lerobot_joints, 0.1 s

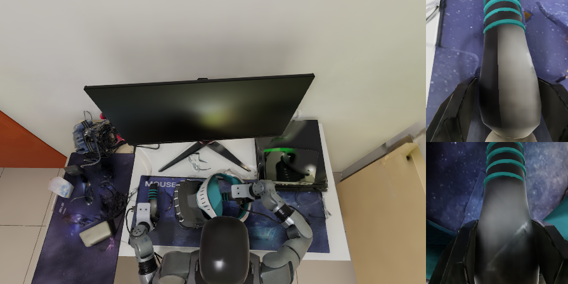R joints -53 -43 40 -4 1 31 70, 270 -54 44, -1 53 -85, 99 11 5, 42. L joints 11 24 40 -39 -10 69 -36, 185 305 25, 67 2 -75, 3 -100 0, 53. Camera 30 36 1047, 44 3 -90, 6 -100 0
{"right_j1.pos": -53.1, "right_j2.pos": -42.8, "right_j3.pos": 40.2, "right_j4.pos": -4.3, "right_j5.pos": 1.3, "right_j6.pos": 30.6, "right_j7.pos": 70.0, "right_grip.pos": 51, "left_j1.pos": 11.2, "left_j2.pos": 24.3, "left_j3.pos": 39.6, "left_j4.pos": -38.7, "left_j5.pos": -9.8, "left_j6.pos": 69.5, "left_j7.pos": -36.1, "left_grip.pos": 64}

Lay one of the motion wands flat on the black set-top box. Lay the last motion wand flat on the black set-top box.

{"right_j1.pos": -53.8, "right_j2.pos": -46.0, "right_j3.pos": 37.6, "right_j4.pos": -9.3, "right_j5.pos": 3.3, "right_j6.pos": 35.4, "right_j7.pos": 72.0, "right_grip.pos": 0, "left_j1.pos": 7.7, "left_j2.pos": 28.8, "left_j3.pos": 41.8, "left_j4.pos": -43.2, "left_j5.pos": -11.2, "left_j6.pos": 77.5, "left_j7.pos": -37.9, "left_grip.pos": 15}
